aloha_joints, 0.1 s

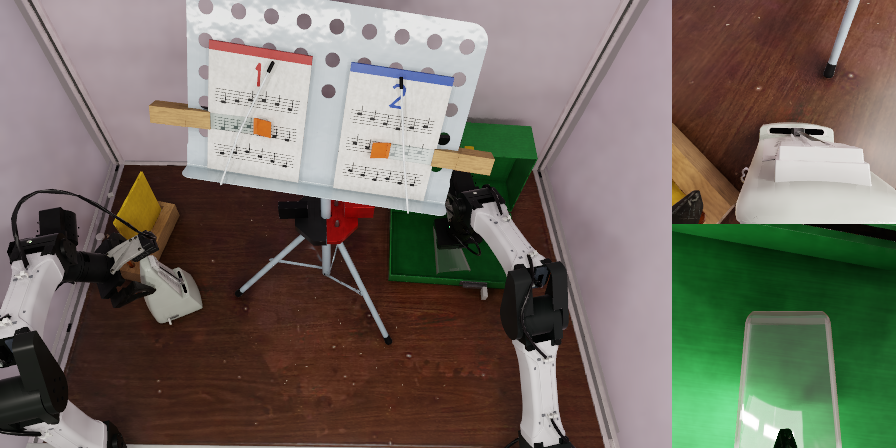R joints 13 138 119 -60 0 6, 502 -292 34, 19 3 -98, 12 -99 0, 0. L joints 15 95 75 -58 40 74, 355 384 149, 31 -57 -76, -89 -46 -2, 94. Camera -123 -12 1113, 53 0 -85, 1 -100 1
[0.254, 1.661, 1.315, -1.008, 0.691, 1.286, 0.99, 0.222, 2.400, 2.079, -1.049, 0.006, 0.104, 0.00]

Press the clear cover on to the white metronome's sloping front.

[0.237, 1.657, 1.288, -0.997, 0.677, 1.280, 0.96, 0.225, 2.412, 2.083, -1.067, 0.009, 0.106, 0.00]
